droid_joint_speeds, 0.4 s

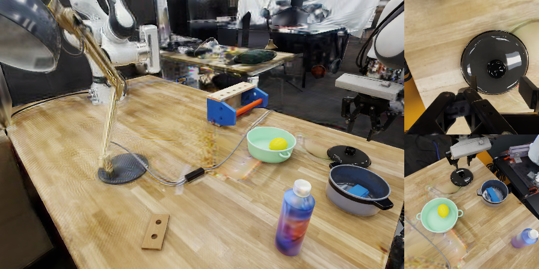R joints -3 10 -13 -153 8 163 72, 394 -122 94, 0 0 -100, 99 -10 0, 54. Camera 217 588 428, 70 -52 -49, -61 -79 -2

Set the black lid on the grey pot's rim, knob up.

[-0.04, 0.11, 0.06, 0.02, 0.08, 0.09, -0.06, 0.37]
